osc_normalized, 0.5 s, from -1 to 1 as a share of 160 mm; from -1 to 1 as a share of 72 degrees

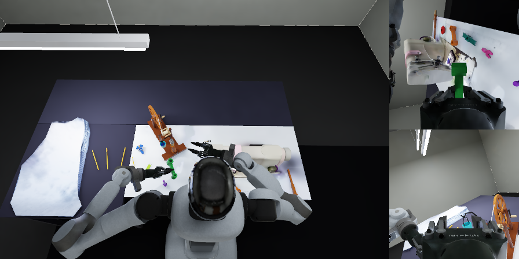R 354 74 327, 33 94 -5, 87 -33 -36, 51. L 262 188 178, 29 -84 -46, -19 42 -89, 18. Camera -170 42 1427, 50 1 -87, 1 -100 0

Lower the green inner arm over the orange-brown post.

[-0.247, 0.308, -0.589, -0.221, 0.051, 0.027, 0.03, 0.021, -0.054, 0.002, -0.024, -0.040, -0.050, 1.00]
